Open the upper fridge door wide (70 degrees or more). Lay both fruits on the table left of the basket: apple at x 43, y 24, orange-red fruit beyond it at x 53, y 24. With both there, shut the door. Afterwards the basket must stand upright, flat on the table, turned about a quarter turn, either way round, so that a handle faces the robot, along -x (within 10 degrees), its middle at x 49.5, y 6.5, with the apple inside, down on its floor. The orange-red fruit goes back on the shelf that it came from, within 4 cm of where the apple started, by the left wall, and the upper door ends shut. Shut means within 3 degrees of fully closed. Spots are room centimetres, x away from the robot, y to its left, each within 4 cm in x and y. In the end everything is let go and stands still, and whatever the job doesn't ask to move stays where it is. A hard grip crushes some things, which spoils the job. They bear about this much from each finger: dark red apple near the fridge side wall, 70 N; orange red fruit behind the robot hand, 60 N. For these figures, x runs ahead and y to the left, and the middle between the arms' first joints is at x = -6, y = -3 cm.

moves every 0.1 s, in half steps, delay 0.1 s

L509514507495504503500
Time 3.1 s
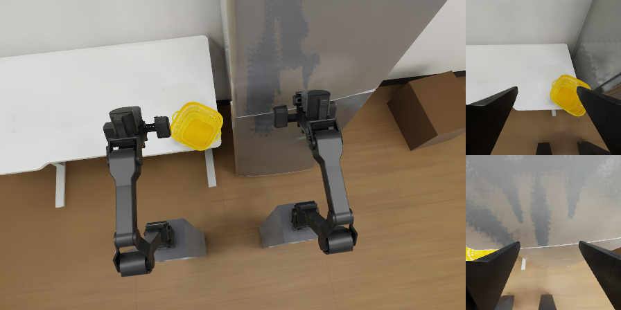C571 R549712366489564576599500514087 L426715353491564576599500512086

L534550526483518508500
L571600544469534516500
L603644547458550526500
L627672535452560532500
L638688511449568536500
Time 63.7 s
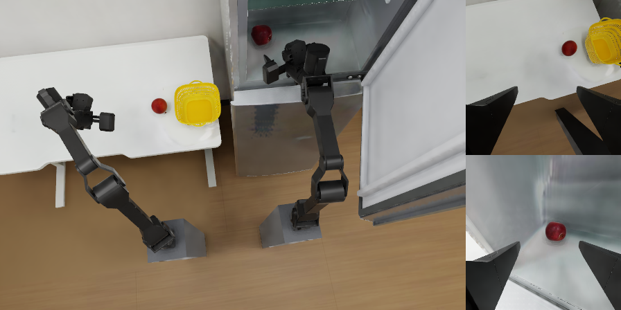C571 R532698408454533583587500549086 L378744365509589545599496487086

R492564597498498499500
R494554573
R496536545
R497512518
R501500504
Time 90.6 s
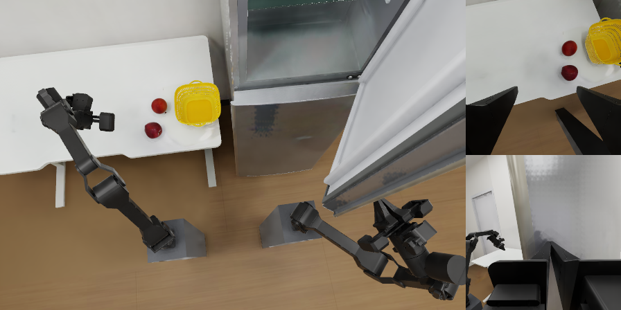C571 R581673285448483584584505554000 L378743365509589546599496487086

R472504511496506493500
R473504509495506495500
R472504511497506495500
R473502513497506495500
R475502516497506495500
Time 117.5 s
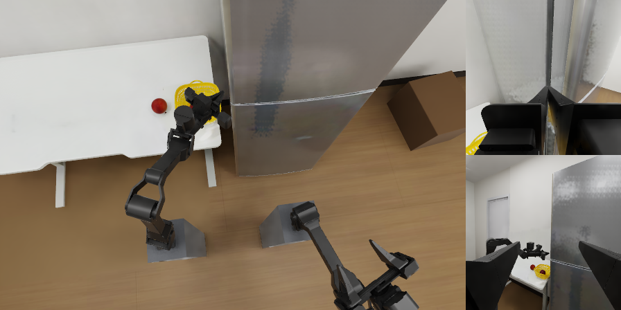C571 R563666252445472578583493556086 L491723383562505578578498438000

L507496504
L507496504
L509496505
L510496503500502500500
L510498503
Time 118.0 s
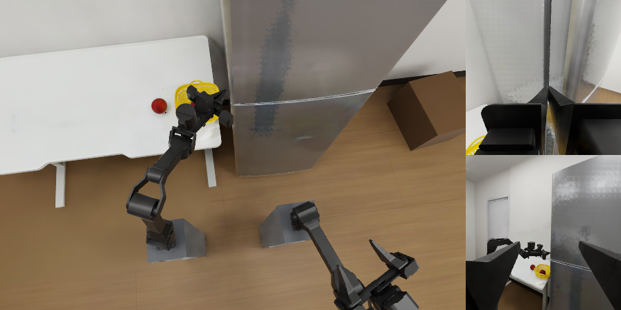C571 R563666252445472578583493556086 L493722384563505578578498437000

L510496503
L509498505500502500500
L510498503
L510500503
L510500503500502500500
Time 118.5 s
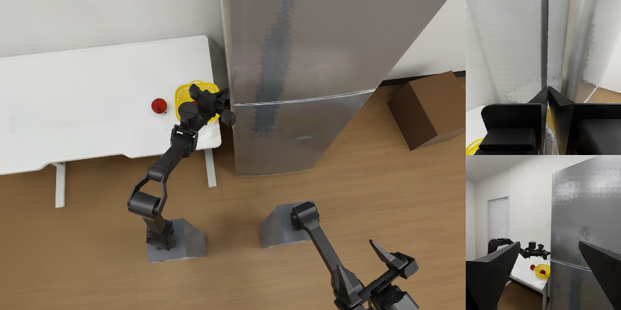C571 R563666252445472578583493556086 L495722385564505577577498436000

L507498504
L510498503
L510498503500502500500
L510500503
L510500503500502500500
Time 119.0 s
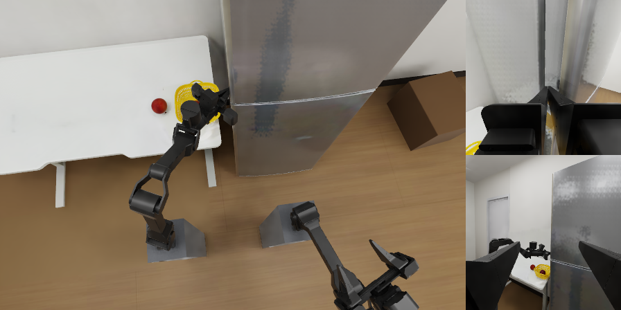C571 R563666252445472578583493556086 L496722386564505576577498436000

L510498503
L500500500500500500500
L500500500
hold
hold
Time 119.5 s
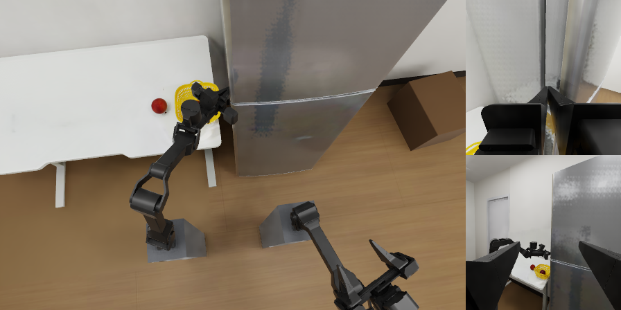C571 R563666252445472578583493556086 L496722387564505577577498436000

L505500495
L509498490
L509500482500504500500
L509502475
L509502474
L509498475500504500500
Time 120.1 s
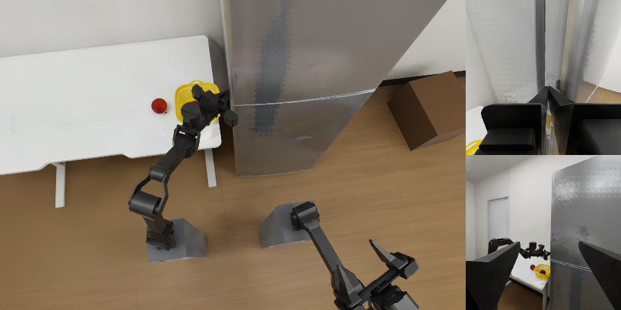C571 R563666252445472578583493556086 L497722384564505576577498436000

L508500479
L508500479
L506500485
L506498487500504500500
L508498486
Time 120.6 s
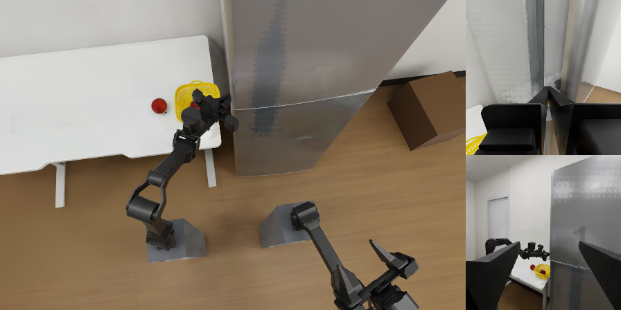C571 R563666252445472578583493556086 L497722380565505576576498435000

L508500486
L508498486
L506500487500504500500
L508500486
L508500488
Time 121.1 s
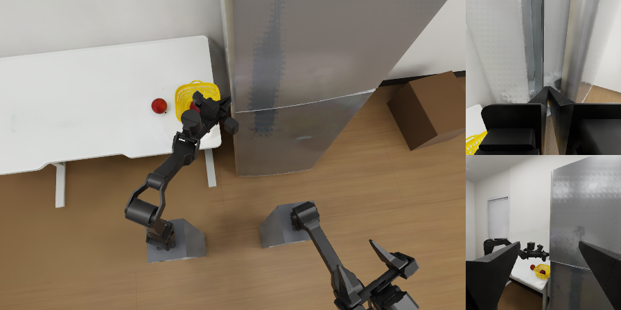C571 R563666252445472578583493556086 L498722377566506575575498434000

L508500488
L506498487
L506498487500504500500
L508498488
L508500488
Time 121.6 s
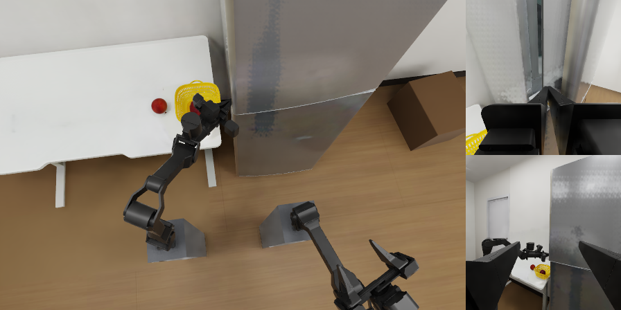C571 R563666252445472578583493556086 L498722375566506575575498434000

L508500488500504500500
L508500488
L506498493
L505498495
L505498495
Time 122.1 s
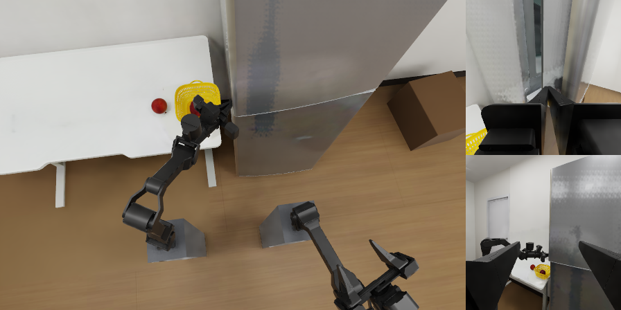C571 R563666252445472578583493556086 L498722373567506574574498433000

L505496495
L505500495
L505498495
L505498497
L505498497
L493498494
L482500491502502499500
L486500505502500499500
L494498521
L498498531502496501500
L498500531
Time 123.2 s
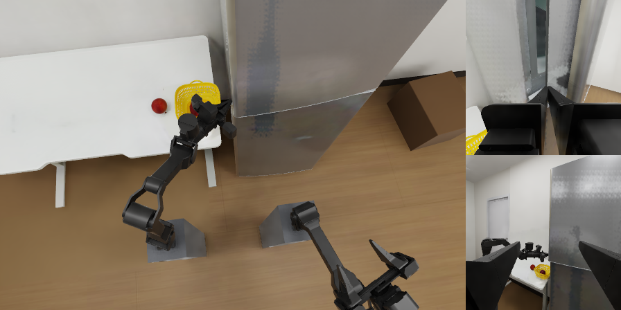C571 R563666252445472578583493556086 L497722374568504573573498432000

L498500531
L500500529500498500500
L500500523
L510498515
L521500514500502500500
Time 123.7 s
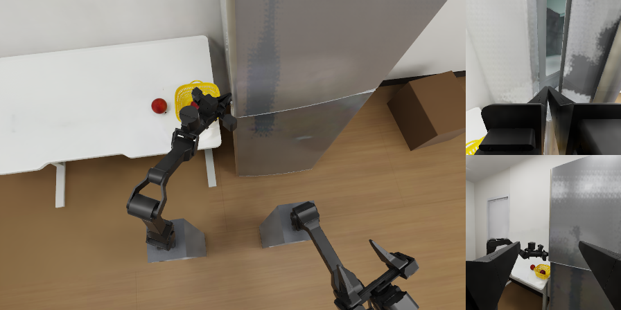C571 R563666252445472578583493556086 L497722381567504574574498433000

L525500513500504500500
L527500514500506500500
L525502513
L518500495500504500500
L510500478500504500500
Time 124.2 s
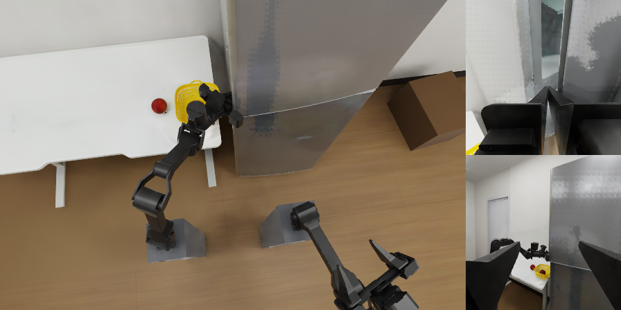C571 R563666252445472578583493556086 L503723384569505572572498431000

L508500471500504500500
L510498470500506500500
L510498470
L510498470500504500500
L513500468500506500500
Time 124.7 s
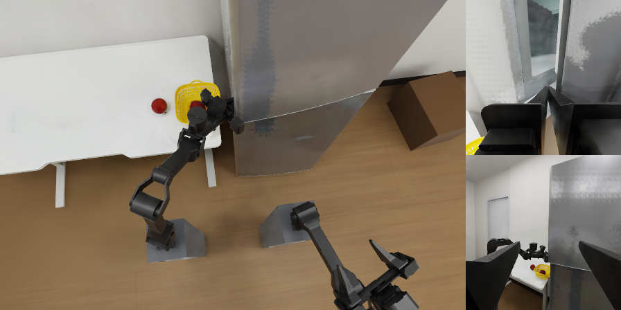C571 R563666252445472578583493556086 L505723378571505570570498429000

L510498470
L505498481
L507498481500504500500
L509498475502506501500
L510498470502506501500
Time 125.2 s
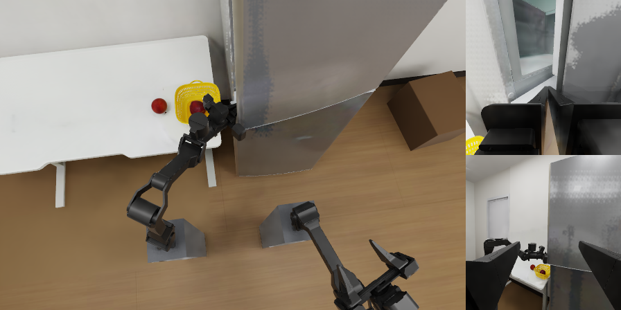C571 R563666252445472578583493556086 L507723372573505568568498427000

L510500470500506500500
L512498470500506500500
L512498470500506500500
L512498470500506500500
L512496470501506498500
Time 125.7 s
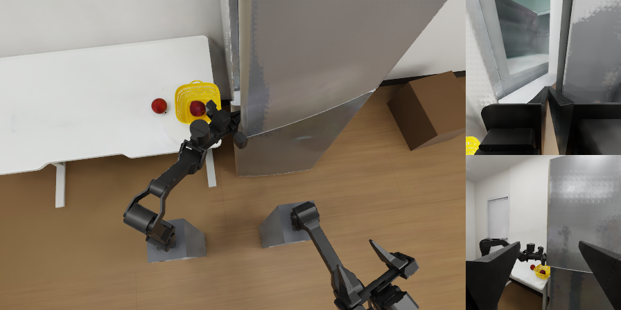C571 R563666252445472578583493556086 L509723365576505564564498423000

L512498472
L512496470500504500500
L512496470500504500500
L512498472500504500500
L514498473
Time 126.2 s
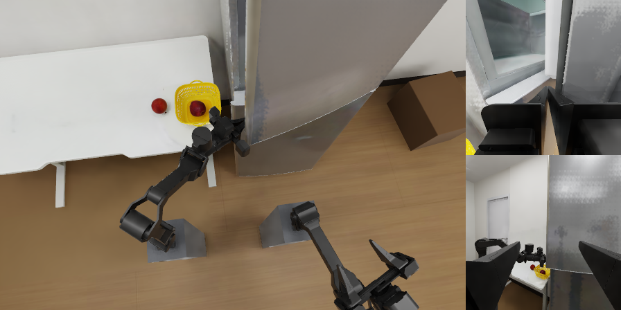C571 R563666252445472578583493556086 L512722358579505562562498421000

L512498472500504500500
L512498472
L512496472502504501500
L509498482
L509498482
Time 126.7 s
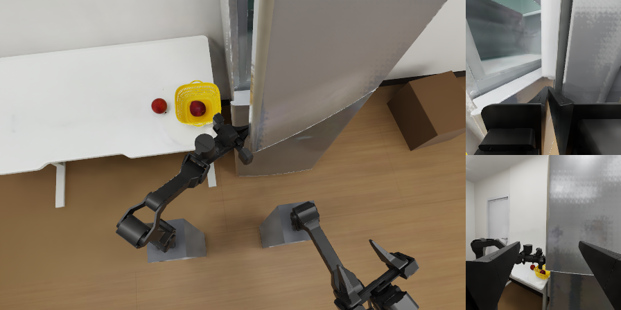C571 R563666252445472578583493556086 L516722351581505559559499419000

L510498478
L514500473500502500500
L514498473
L514498473
L514498473
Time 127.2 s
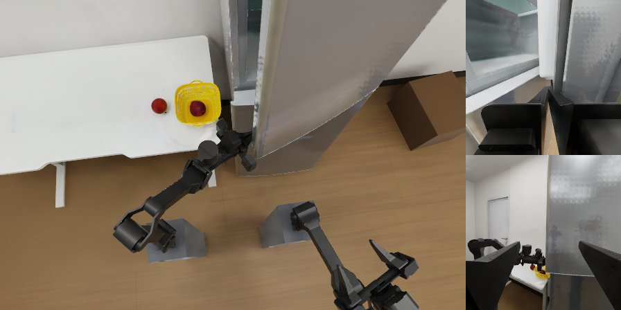C571 R563666252445472578583493556086 L519722345582505558558499418000

L514498473
L513500475500502500500
L509498484
L509500484
L512498478500502500500
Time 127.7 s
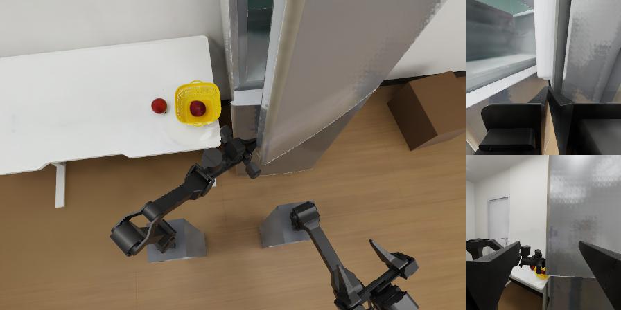C571 R563666252445472578583493556086 L522722339582505557557500418000

L516498473500504500500
L516498473
L515496475501504498500
L515498475
L518498474500504500500
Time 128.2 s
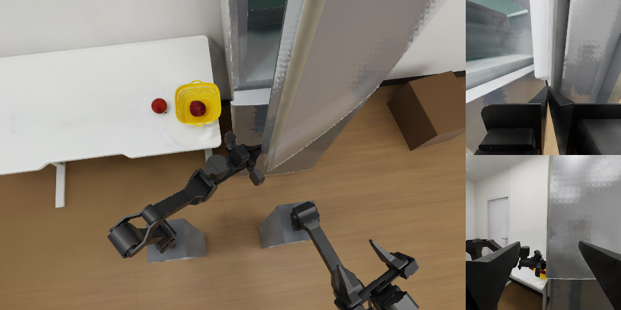C571 R563666252445472578583493556086 L525721333583505555555500417000

L518500472
L509500484
L511498484500504500500
L514496481
L519498476500506500500
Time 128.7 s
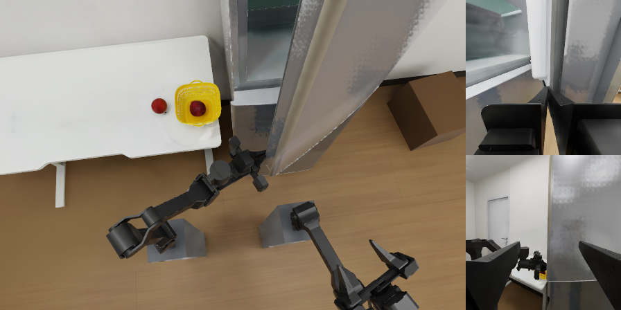C571 R563666252445472578583493556086 L529721328585505553553500415000

L519498476
L517498476501504498500
L519498476501504498500
L519498476500504500500
L520496474500504500500
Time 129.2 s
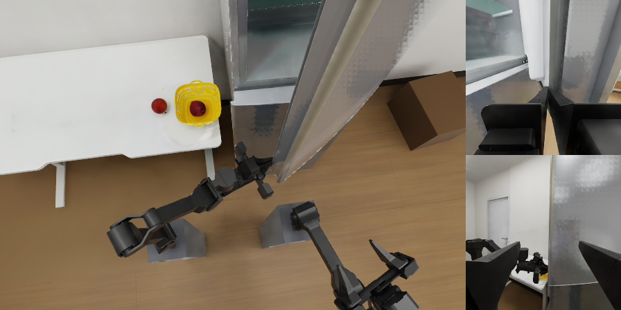C571 R563666252445472578583493556086 L533721322587505550550500413000

L519496476500506500500
L521498477
L521498477500504500500
L523498477500504500500
L520498479500506500500
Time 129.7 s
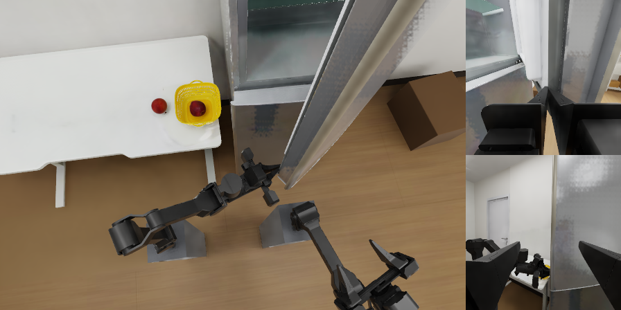C571 R563666252445472578583493556086 L538721317588505547547501412000

L521498477
L521498477500504500500
L521498477501504498500
L522498479501506498500
L522498479
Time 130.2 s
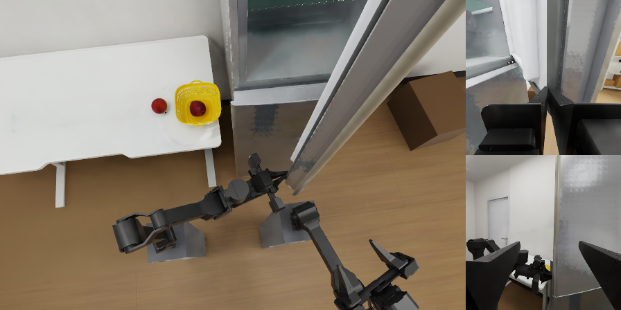C571 R563666252445472578583493556086 L544720311590505543543501410000

L523500477500504500500
L522498479500504500500
L522498481500504500500
L524496480500504500500
L525500478500504500500
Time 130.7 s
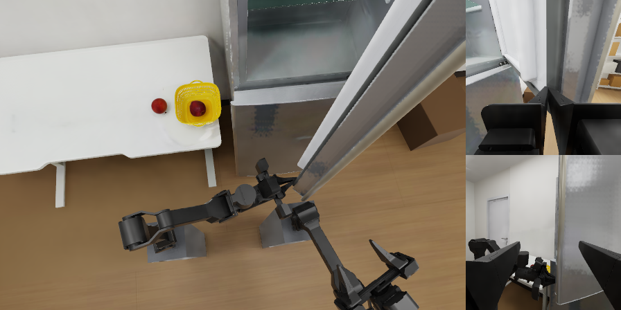C571 R563666252445472578583493556086 L549720306592505540540501408000

L523498477500506500500
L522500479
L524498482
L526498480500504500500
L526500482
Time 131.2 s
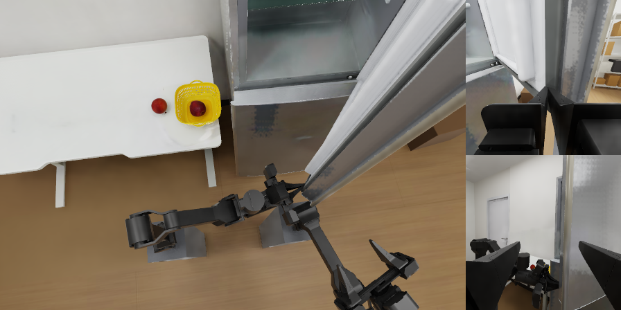C571 R563666252445472578583493556086 L555720301593505537537501407000

L526500482500504500500
L524500482500504500500
L526502482500504500500
L526502482500504500500
L526500482500506500500
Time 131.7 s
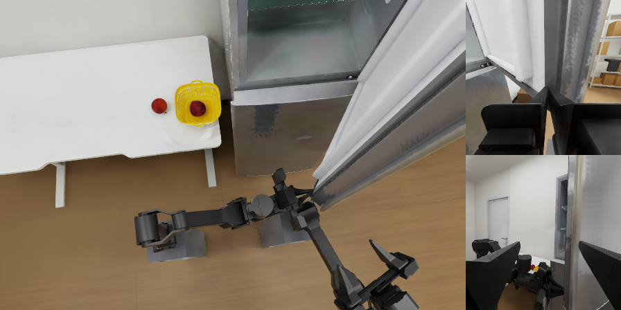C571 R563666252445472578583493556086 L561720296594505534534501406000

L525500484
L527500485500504500500
L528500483
L527500485500504500500
L527500485
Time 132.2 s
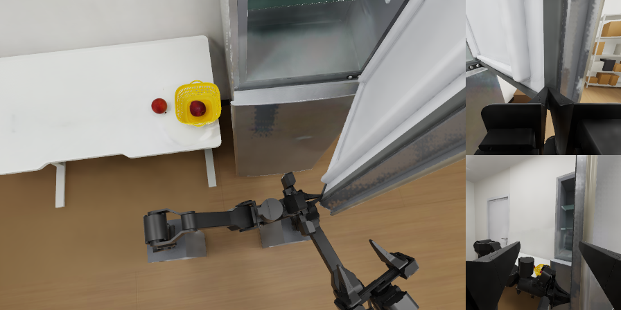C571 R563666252445472578583493556086 L568721293595505531531501405000

L527500487500504500500
L527502485
L527500487500504500500
L527500487
L527500487500504500500
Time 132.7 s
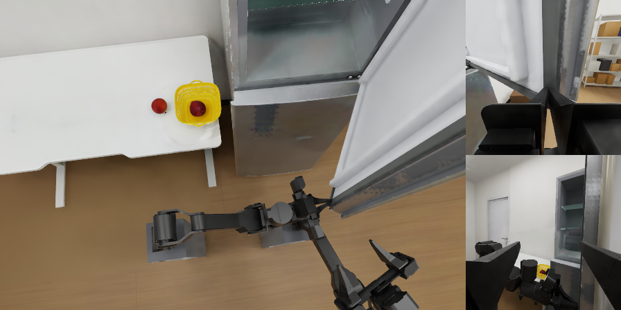C571 R563666252445472578583493556086 L575721289596505528528501404000

L528500487
L528502487500504500500
L529502485
L528502487499504502500
L528502487
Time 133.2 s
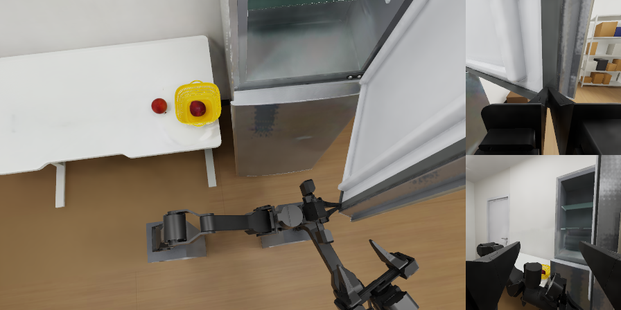C571 R563666252445472578583493556086 L582721286597505525525501403000

L528502489500504500500
L528500487
L528500489
L528498489500504500500
L528500489
